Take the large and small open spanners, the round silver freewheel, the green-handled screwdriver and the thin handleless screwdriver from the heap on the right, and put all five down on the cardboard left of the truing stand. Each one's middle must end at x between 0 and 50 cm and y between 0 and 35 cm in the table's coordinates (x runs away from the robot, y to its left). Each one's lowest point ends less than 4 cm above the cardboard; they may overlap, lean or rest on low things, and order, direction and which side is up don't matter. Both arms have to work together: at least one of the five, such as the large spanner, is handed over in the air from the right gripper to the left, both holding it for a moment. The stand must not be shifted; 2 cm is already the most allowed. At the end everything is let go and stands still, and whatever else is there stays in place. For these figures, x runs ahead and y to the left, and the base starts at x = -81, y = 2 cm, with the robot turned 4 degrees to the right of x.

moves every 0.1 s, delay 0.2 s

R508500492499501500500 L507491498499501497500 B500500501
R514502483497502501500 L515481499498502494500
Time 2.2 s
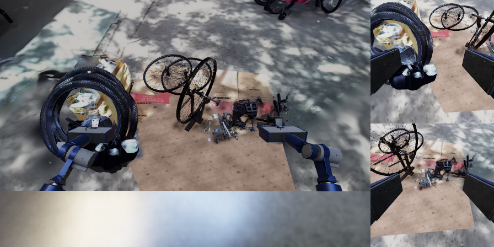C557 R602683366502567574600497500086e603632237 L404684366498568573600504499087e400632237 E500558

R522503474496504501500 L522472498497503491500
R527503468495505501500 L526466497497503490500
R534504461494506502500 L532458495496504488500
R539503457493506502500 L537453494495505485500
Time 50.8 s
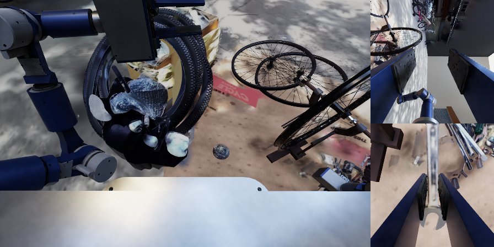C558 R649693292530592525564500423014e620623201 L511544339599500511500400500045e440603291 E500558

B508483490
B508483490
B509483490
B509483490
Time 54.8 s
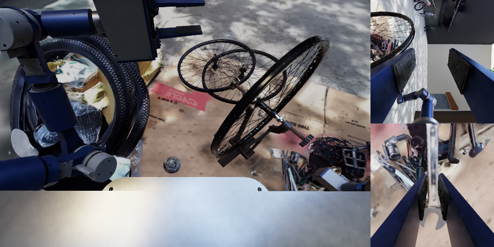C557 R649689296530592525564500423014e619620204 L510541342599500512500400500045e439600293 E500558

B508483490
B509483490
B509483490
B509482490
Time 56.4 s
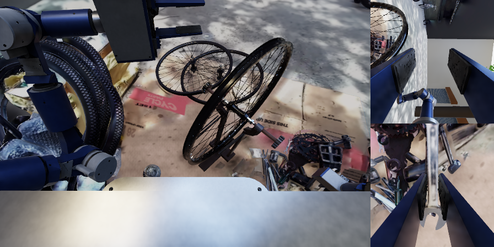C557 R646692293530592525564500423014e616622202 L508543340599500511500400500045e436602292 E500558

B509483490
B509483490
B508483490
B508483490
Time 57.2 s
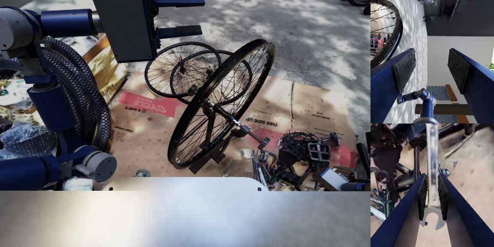C558 R646694294530592525564500423014e617624203 L508545341599500511500400500045e436604292 E500558

B509483490
B506488493
B504492496
hold
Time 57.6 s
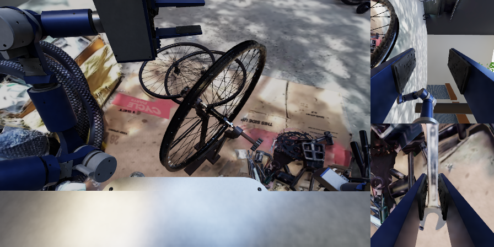C557 R644693295530592525564500423014e615623204 L506544342599500511500400500045e434603293 E500558

hold
hold
hold
R495491504501499503490
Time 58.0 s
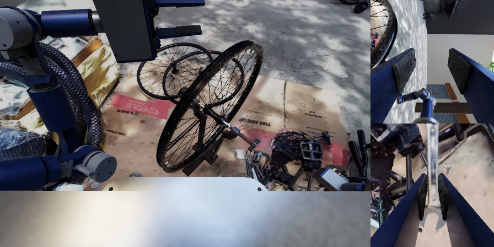C557 R648691295530592525564500423014e619622204 L509543340599500512500400500045e438602292 E500558

R489481508502497506490
R484471513504495509490
R480465515505494512490
R475457518506492514490
R472451522507491516490
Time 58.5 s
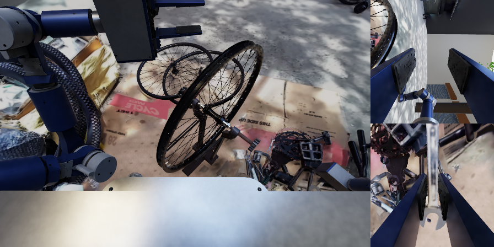C557 R642682299518593531567511427014e623621205 L509543340599500512500400500045e438602292 E500558

R470448523508491518490
R469445524508491518490
R469445524508491518490
R469444525508490518490
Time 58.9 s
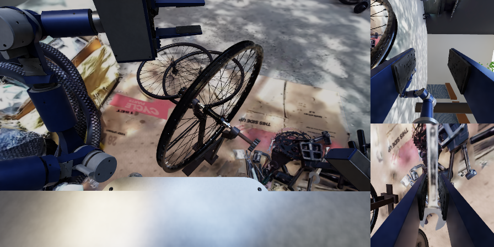C557 R630661308491591541570535438014e631620212 L509543340599500512500400500045e438602292 E500558

R469444524508490518490
R469444524508491518490
R469444524508491519490
R468443524508491519490
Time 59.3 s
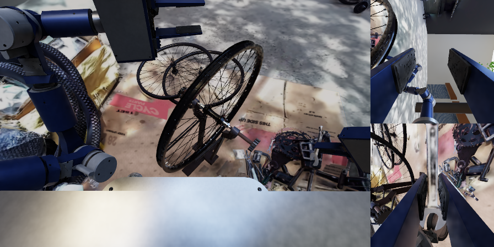C557 R616637318461579547565560453014e637619226 L509543340599500512500400500045e438602292 E500558

R468444523508491518490
R469444523508490518490
R468444523508490518490
R467443522508491518490
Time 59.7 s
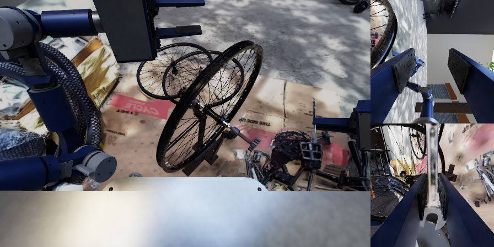C557 R603614327435559548551581469014e640618242 L509543340599500512500400500045e438602292 E500558

R464445519508492517490
R462446517507492516490
R458448514507492515490e489496530
R455450511507493514490
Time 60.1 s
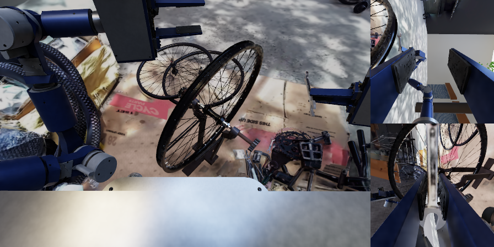C557 R588590336417535543531594484014e638615257 L509543340599500512500400500045e438602292 E500558

R452453506505494512490
R450455504505494511490
R446459500504495509490
R444462497503496508490
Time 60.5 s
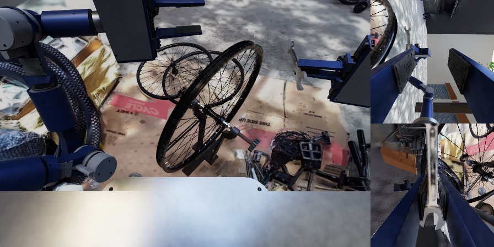C557 R569570340408514537513599494014e631614269 L509543340599500512500400500045e438602292 E500558

R443466494503497506490
R442469491503498504490
R444474488502499503490
R447478488
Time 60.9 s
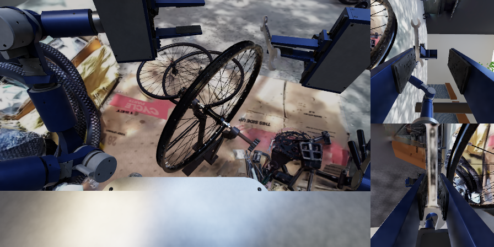C557 R545555339405503532503600498014e620614278 L509543340599500512500400500045e438602292 E500558

R456483489
R463486489
R472489492
R479492494
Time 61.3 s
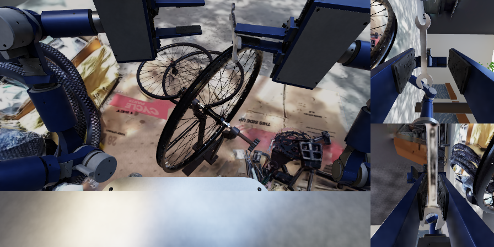C557 R524547334405501532501600499014e610612285 L509543340599500512500400500045e438602292 E500558

R489496497
R497499499
hold
hold
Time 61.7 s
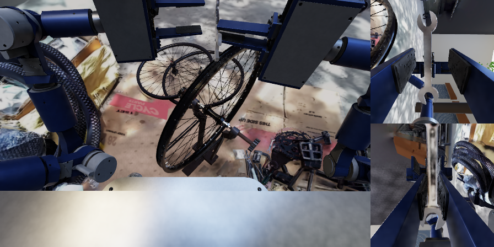C557 R517545332405501531501600499014e605611288 L509543340599500512500400500045e438602292 E500558

hold
L506502500
L513504500
L517505501
L519505500
L516504500
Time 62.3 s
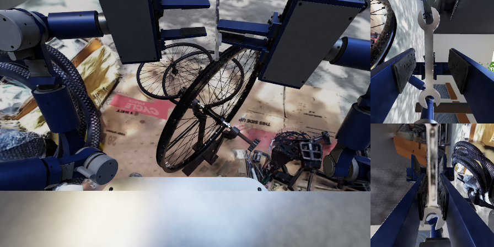C557 R517545332405501532501600499014e605611288 L513544340599500512500400500045e440602291 E500558

L512503500
L506501500500500500460
L502500500500500500460
L500501500500500500478
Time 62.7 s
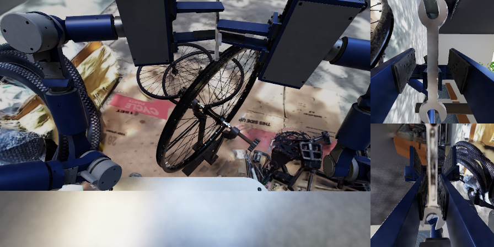C557 R517545332405501532501600499014e605611288 L519545340599500512500400500033e443602289 E500558

L500501500500500500487
L500500500500500500486
L500500500500500500486
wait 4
R500500500500500500522
R500500500500500500522
R500500500500500500510
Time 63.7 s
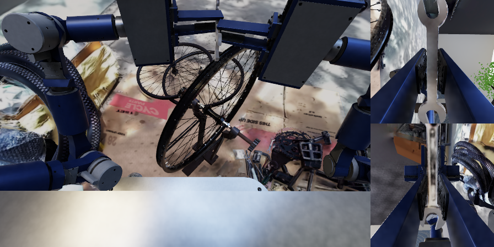C557 R517544332405501532501600499019e605611288 L519545340599500512500400500014e443602289 E500558

hold
hold
hold
R510501496 L489501499
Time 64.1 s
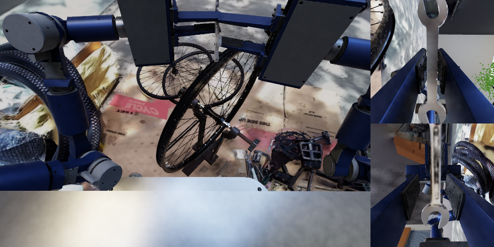C557 R517544332405501532501600499035e605611288 L519546341599501512501400500014e443602289 E500558

R521501493500499499500 L477502498
R532504492500499497500 L466508498501500504490
R540507491501499495500 L461514497502501507490
R546518493501497488500 L457527499504502513490
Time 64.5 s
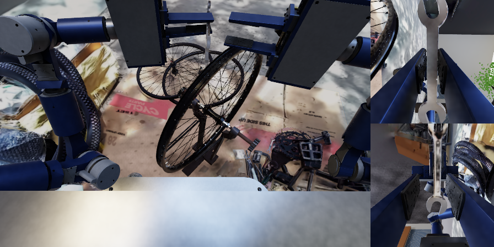C557 R523543330405501531501600500035e610610288 L512547340599502512501400500014e439603290 E500558

R550526496501495483500 L454538501505503519490
R546539500501494482500 L456547504506504524490
R540550502501494482500 L459553505507504526490
R533557504500495484500 L461556505507504527490
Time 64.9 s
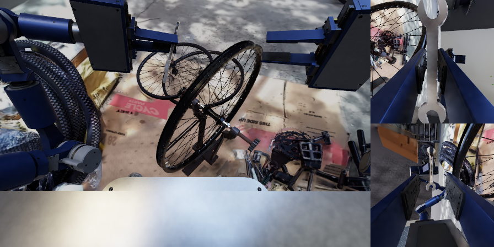C557 R542553327405519526520598502035e626605286 L494560340597523509524403494014e424602296 E500558

R528559505500496486500 L462557506507504528490
R526561505500496486483 L463557506507504528490
R526561505500496486483 L464557506506503528490
R526561505499496486493 L467559505506503525490
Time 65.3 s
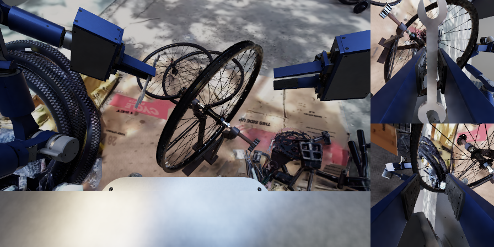C557 R556576329410540519542591506030e635605279 L478583341581558506559421482014e408599300 E500558

R526561505499496486500 L470561505506503523490
R526561505500496486500 L477564504504503520490
R526561504500496486500 L481565504503503517490
R526561504500496486500 L486566503503502514490
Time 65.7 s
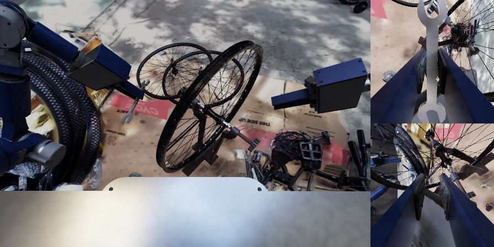C557 R567602332420558514559580510019e640606272 L465608344555583510581449472014e400600299 E500558

R526561505500496486500 L491566502503501512490
R525561504500496485500 L493567501502501510490
R524561502500496485500 L494567501502501510490
R522562499500495484500 L494567501502501510490
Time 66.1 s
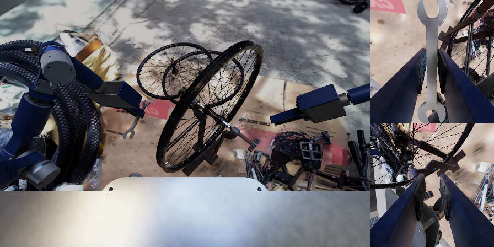C557 R576625333431572510572568515019e642607267 L461632345540591512588466468014e396607293 E500558

R520563496501495483500 L494566501502502509490
R517563493501494482500 L494567501502502509490
R515564491500494481500 L494567502502501510490
R513563489501494481500 L494566501502501509490
